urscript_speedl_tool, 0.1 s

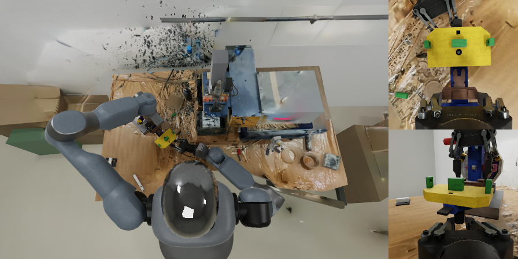R -171 1225 396, -92 18 34, 35 1 94, 19. L -234 1166 455, -3 100 0, -72 -2 -69, 63. Camera 1283, -1 93 36, 100 1 0

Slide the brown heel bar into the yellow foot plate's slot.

speedl(in_tool([0.000, 0.000, 0.000, 0.00, 0.00, 0.00]), a=5) # right
rq_move(247) # right
speedl(in_tool([0.000, 0.000, 0.000, 0.00, 0.00, 0.00]), a=5) # left
rq_move(140) # left
